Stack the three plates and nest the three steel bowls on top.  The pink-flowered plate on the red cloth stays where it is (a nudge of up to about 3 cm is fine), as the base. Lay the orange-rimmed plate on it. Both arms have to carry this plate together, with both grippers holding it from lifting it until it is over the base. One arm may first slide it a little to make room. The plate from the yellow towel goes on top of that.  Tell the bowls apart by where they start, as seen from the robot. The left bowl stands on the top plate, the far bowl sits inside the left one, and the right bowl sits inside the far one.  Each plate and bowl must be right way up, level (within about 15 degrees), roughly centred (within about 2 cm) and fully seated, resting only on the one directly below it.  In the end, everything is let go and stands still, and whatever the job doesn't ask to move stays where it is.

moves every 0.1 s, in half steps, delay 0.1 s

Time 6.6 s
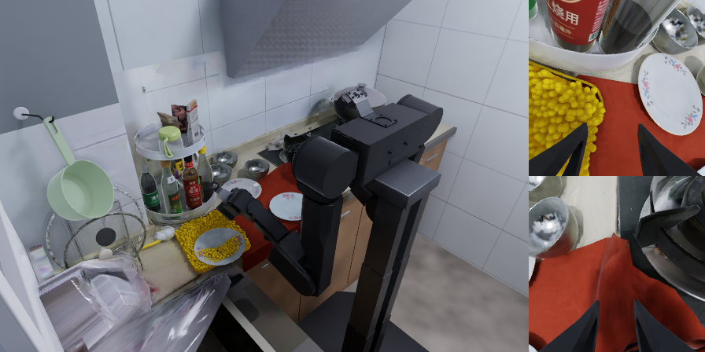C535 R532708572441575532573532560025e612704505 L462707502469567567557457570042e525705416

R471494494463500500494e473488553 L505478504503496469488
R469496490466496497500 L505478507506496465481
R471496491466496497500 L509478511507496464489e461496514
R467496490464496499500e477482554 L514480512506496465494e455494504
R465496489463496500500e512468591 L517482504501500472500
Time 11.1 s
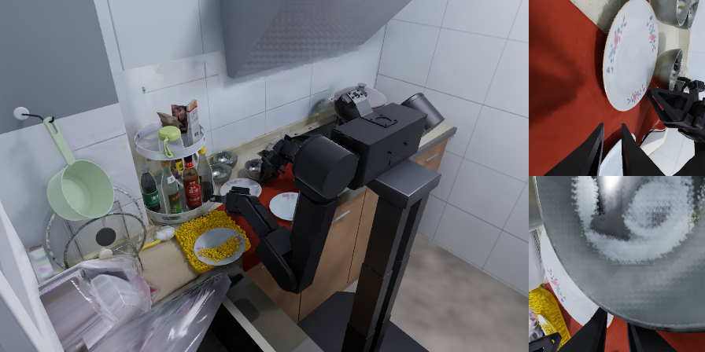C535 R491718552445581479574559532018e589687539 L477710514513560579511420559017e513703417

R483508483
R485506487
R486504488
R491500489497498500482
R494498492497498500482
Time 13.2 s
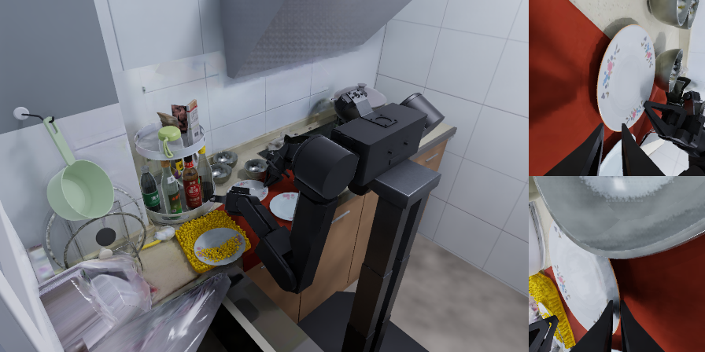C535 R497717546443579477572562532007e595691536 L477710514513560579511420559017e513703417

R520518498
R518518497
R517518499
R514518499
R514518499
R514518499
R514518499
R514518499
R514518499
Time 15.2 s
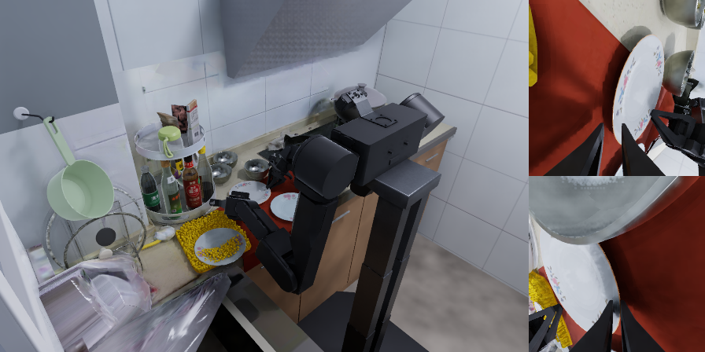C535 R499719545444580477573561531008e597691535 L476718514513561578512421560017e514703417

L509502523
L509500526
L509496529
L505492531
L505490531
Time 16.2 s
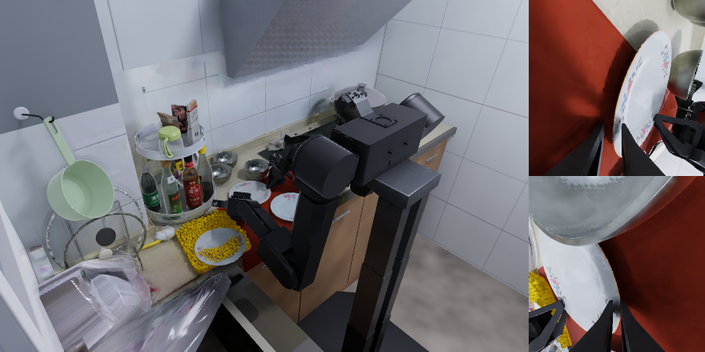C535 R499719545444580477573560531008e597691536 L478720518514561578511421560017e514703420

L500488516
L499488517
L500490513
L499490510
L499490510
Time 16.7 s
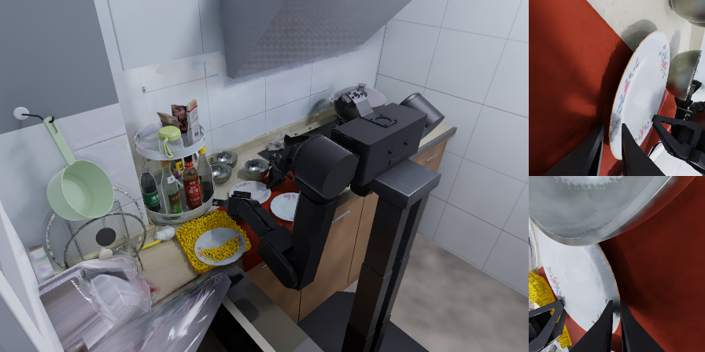C535 R499720545444580477573560531008e597691536 L478720519514561578511421560017e515703421

L499490510
L499490510
L499490510
L499490510
L499494504
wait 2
L499498502502500501483
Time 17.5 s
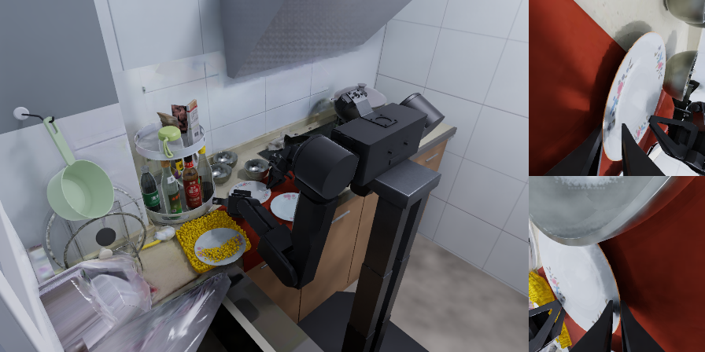C535 R499720545444580477573560531008e597691536 L478719520514560578511420560017e515703422

L500498500502500501483
R497498497 L502496501503500500494
R497498497 L502496501501500498494
R497498497 L502496501500500500494
R498480496 L501478498
R500462494 L503460497
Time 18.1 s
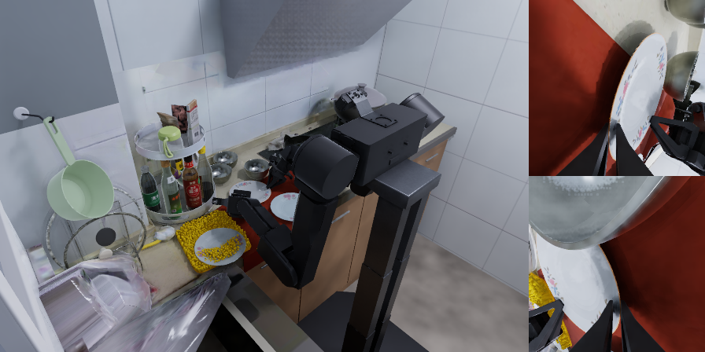C535 R501719545445580476575560529008e597691536 L478718520515562577510421561007e514703422

R501448493 L504448493
R498434493508496506493 L502438491506500505494
R491440498509496511493 L495446496508500506494
R483448499508494512494 L490464499506500508500
R480456499507494511494e493488518 L488478498503500505500
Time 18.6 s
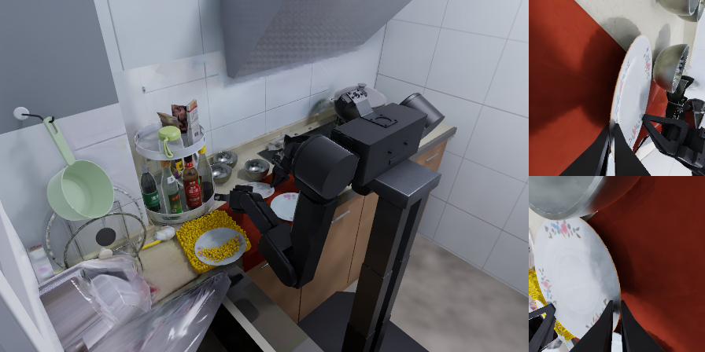C535 R504717544448582476577558527007e598691537 L481713519516561578509421560004e514703422

R479458500507494511494 L488480498503500505500
R480456502508494509494 L487480500503498505496
R477452502508494512494 L487478500505498507497
R476452503508494512494 L487478500505498507497
R477452502508494512494 L488480498505500507497
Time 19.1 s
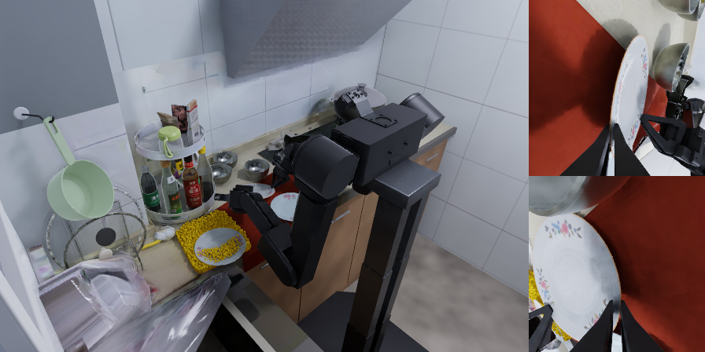C535 R504718544448582476578557527007e599690537 L481713519516561578509421560004e514703422

R477452502508494512494 L488480498503500505497
R477452502508494512494 L488480498503500505497
R476452501508494512494 L488480498503498505497
R476452501508494512494 L488480498503498505497
R477456502507496511494 L488484498503500505497
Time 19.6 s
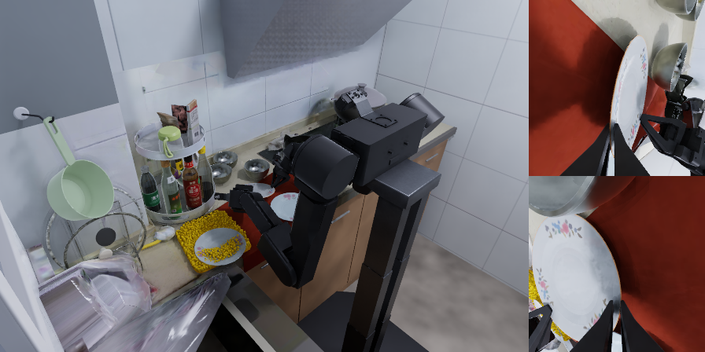C535 R504717544448582476577557528007e599690538 L481712519516561578509420560004e514703422

R479460500505496510494 L490486497
R477460499505494510494 L490488497
R477460499504494511494 L490488497
R479460500505496510494 L490488497
R479462500505496510494 L490488497
R479462500505496510494 L490488497
R479462500504496511494 L490488497
R477462499504496511494 L491490495
R480464499505496510494 L493492496
R480466499504496508494 L494496498
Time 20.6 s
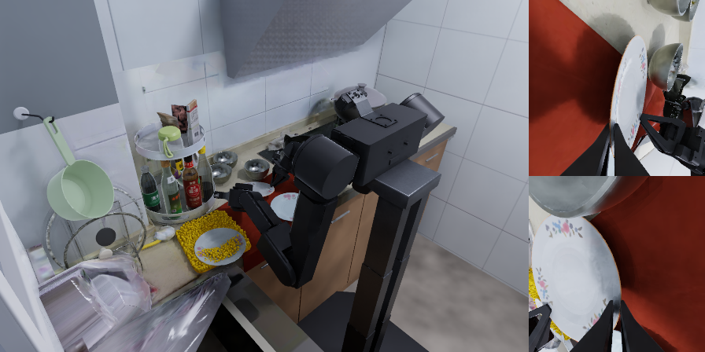C535 R504716544447582477577557529007e599690538 L480711519516560578511420559004e513703422

R482466500504496508494 L494496498
R482466500504496508494 L494496498
R482468500504496508494 L494498498
R482468500504496508494 L494498498
R482468500504498508494 L497500497
R483468501504498508494 L496500499
R482468500504498508494 L497500497
R482470500504498508494 L497500497
R482470500504498508494 L497500497
R483470501504498508494 L497500497
R483470501504498508494 L496502499
R483470501504498508494 L497502497
R483470501504498508494 L497502497
R499466489503504515494 L509500489504502498497
R517464477502510520494 L523498483508506496497
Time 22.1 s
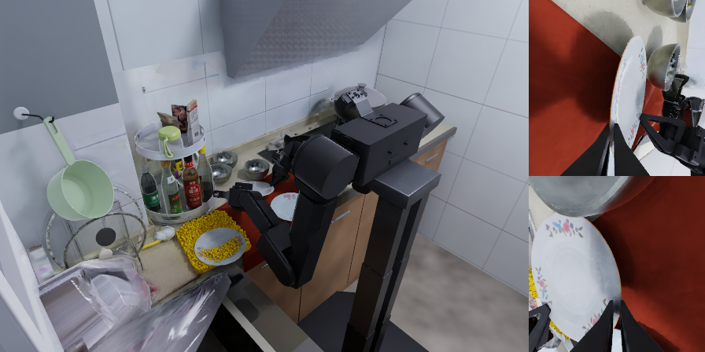C535 R503714544445581479575559529007e601692536 L479708519514558580512419557004e514703421

R538472464499512526494 L539506473508510494497
R550488456499510526495 L553518466508510491497
R552488457501510527495 L556518469508510491497
R550482463502510525496 L553514472508510491497
R550482463502510525496 L555514473508510491498e532500456
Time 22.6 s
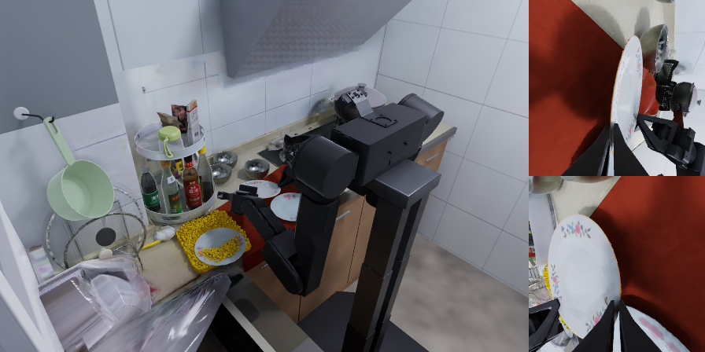C535 R513711537429569487566572523005e614698521 L487707514522550584516413547003e519704414

R550482463502510525496 L556516471506508490498e533498455
R551488459501510524497 L556518469505510491498
R551488462502510525497 L556518471506510492498
R549488461503510524497 L556516471508510491498
R551490459502508523497 L557518470506508490498
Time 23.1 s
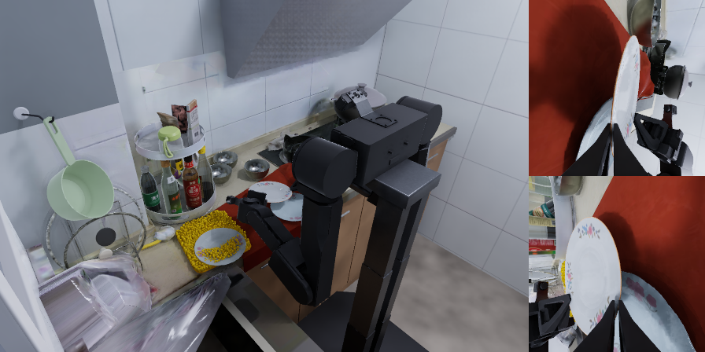C535 R525710530416554498553582522004e632701501 L497707509530542586517409538003e525703405

R548490459501508524497 L554516470506508490498
R548490462502508523497 L555514473506508490498
R549492461503510524497 L556516474508510488498
R549494461505510525498 L556516477510510488498
R544512467500506516498 L552528479505508488498
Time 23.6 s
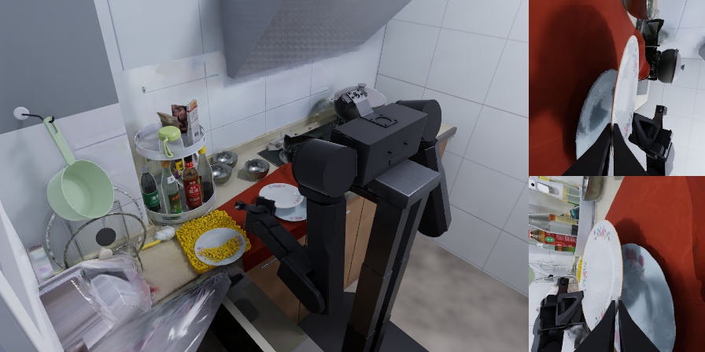C535 R536708522406534508535590524003e647697484 L506707503538533586518406528002e531702398

R535530472496504507498 L545542481499504489498e525490471
R519524484e515488470 L530538486498502487518e514492478
R512518486 L523530485496502489518
R506506492 L506518474496502492516
R503498497 L499518457495500493500
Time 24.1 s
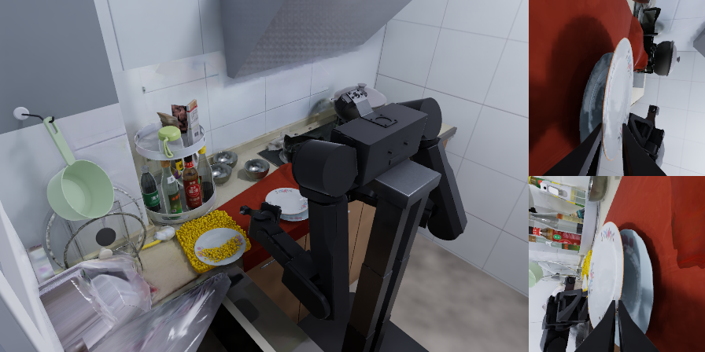C535 R540712519406532508533592523003e653693477 L509709500541530586516405526020e532700392

R503498497 L487508439493500496500
R503498497 L484494429490502497500
R501498496 L490492453493500499500
R501498496 L484488460493500499500e471478457
R501498496 L478484455488502498500e455474454
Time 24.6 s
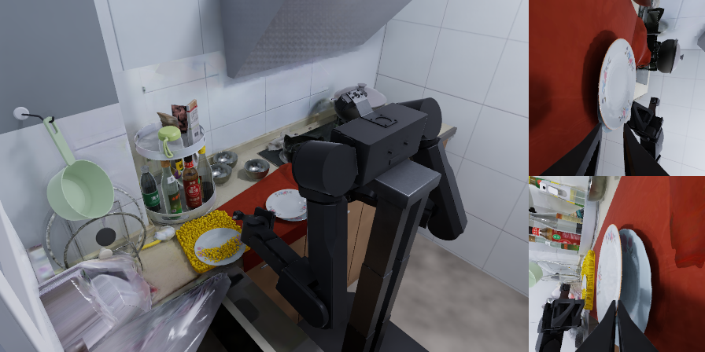C535 R540712519406532508533592523002e653693477 L503706490541533585515406529021e528696384

R501498496 L465484442485506505500
R501498496 L462480449489504504500
R500498497 L458486454490502502500
R500496497 L452486454490502502500e437456454
R500496497 L447492455490502502500e429448450
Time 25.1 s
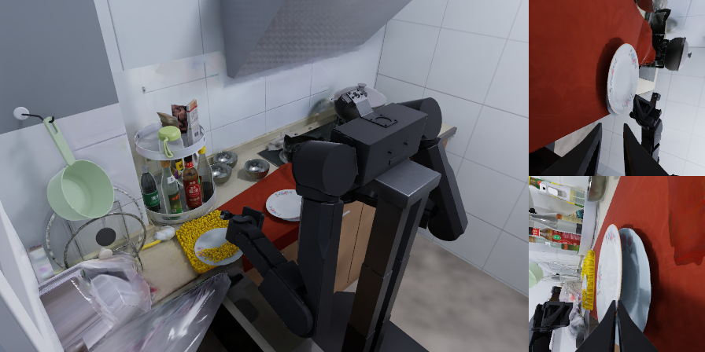C535 R540712519406532509533592522002e653693476 L492700478542542581521409536021e515689375

L446504446484506507500
R498496499 L448510450486502501500
L442518451486500498500
L436522448484498500500e447438460
L435522447484498500500e441430458
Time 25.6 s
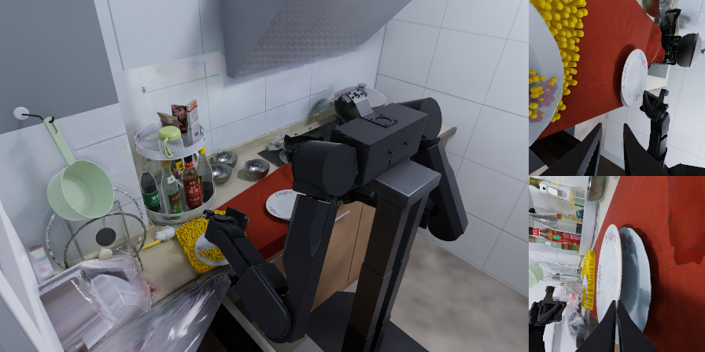C535 R540712519406532509533592522002e653693476 L478696469541551576530414542021e501678367

L440532438479502500500
L446540441483498496500
L444538442484496497500e470446474
L438538437483496499500e458432472
L438546431479500500500
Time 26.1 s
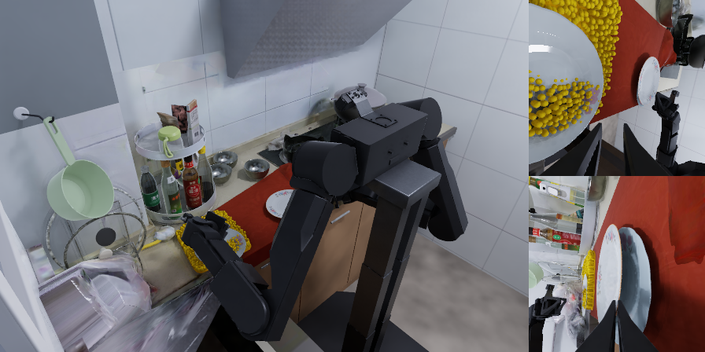C535 R540712519406532509533592522002e653693476 L462697458539562568539422549021e490664361

L447552439483498496500
L453554444484496494500e472460492
L453550450485496496500e465452494
L459544449484498497500
L471546457488494495500
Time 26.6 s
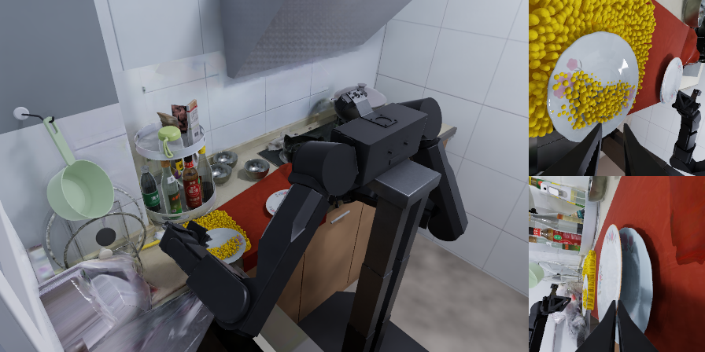C535 R540712519405532509533592522002e653693476 L450702448539569561543428554021e481652359

L480540468492494494500
L484534473491496495500e480474502
L484530476493496496500e476468503
L485528471490498497500
L487530476494494495500
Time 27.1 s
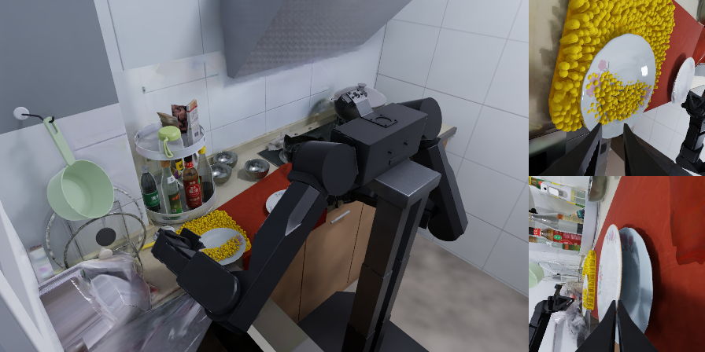C535 R540712519405531509533592522002e653693476 L446705444539571558544430556021e477647360

L491530479494496495500
L488528480495496496500e489486504
L490526481495496496500e486482504
L494524476491496495500
L496520483495494496500
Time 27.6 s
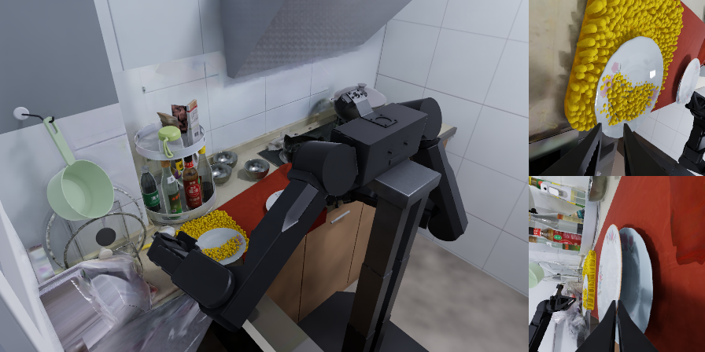C535 R540712519405531509533592522002e653693476 L444707443539572557544431557021e474644360

L500520487497496495500
L502520486497496495500
L500520487497494495500
L500520487497494495500
L500518487497496495500
L500518487497496495500
L500518487498494496500
L500520487498494496500
L502520486497496495500
L504520485497496495500
L502520486497496495500
R500506506497500495499 L506536487497496495500
R501510511493500486499 L506552487497496495500
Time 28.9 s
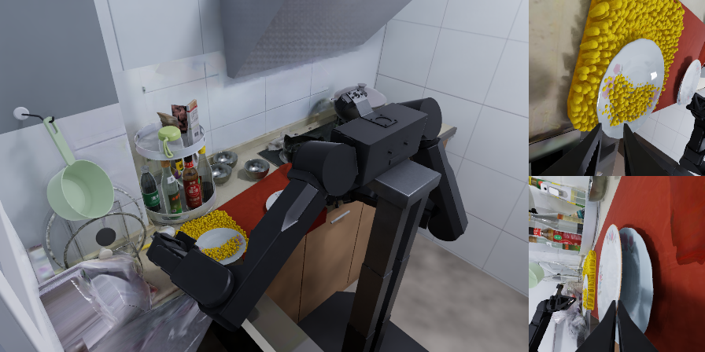C535 R540712519406533508534592521002e652693477 L444707443539572557545431557021e474644361

R500512516493500484499 L510564488497494495500
R493506523496500486499 L516568493498492493500
R492500519500500479514 L524556499496494492500
R492498512502500473509 L520540507498496493500
R486484501501496472518 L519528511498496493500e501514508
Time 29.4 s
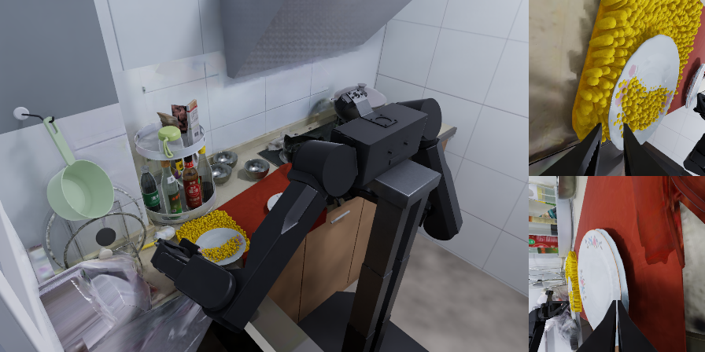C535 R542716521415552506552584514010e649696481 L446715444538573557544431558021e475648362

R486486501500496466509 L524526512498496493500e500512506
R492484504503496471514 L525522508498500493500
R502484501504496477508 L522514508
R530484502504498485505 L515514504
R544476506505496497500 L516516500
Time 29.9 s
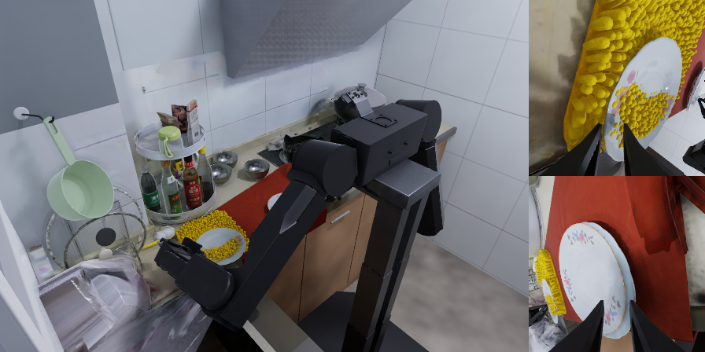C535 R543713520429570504570570513025e641699492 L447716446538573557543432559021e474649363

R529468522507496495500 L514516499
R506466534509496489500 L514516499
R459464552516494493500 L514516499
R432468552517490499500e419514589 L514516499
R434490549514492493500e421508575 L514516499
